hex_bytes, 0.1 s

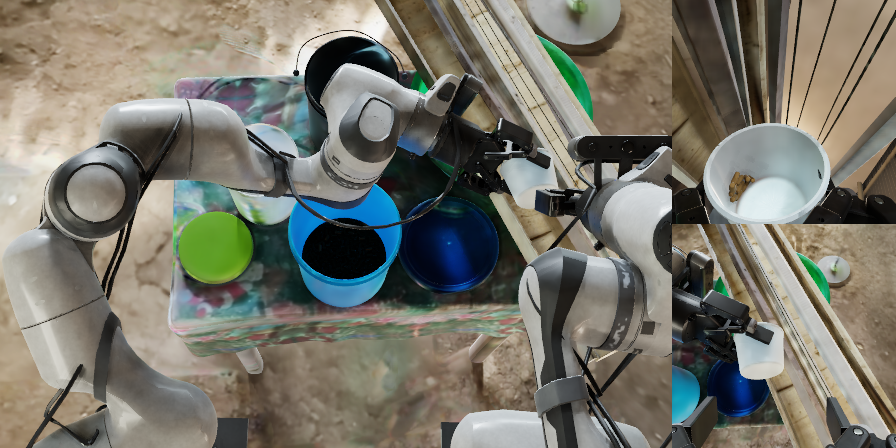R 338 1079 416, -1 88 48, 100 1 0, 88. L 310 1215 498, 91 25 -34, 34 -91 25, 77. Camera 1471, 0 94 33, 100 0 0

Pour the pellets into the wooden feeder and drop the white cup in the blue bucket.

80080080080080080000080580580480280378D948
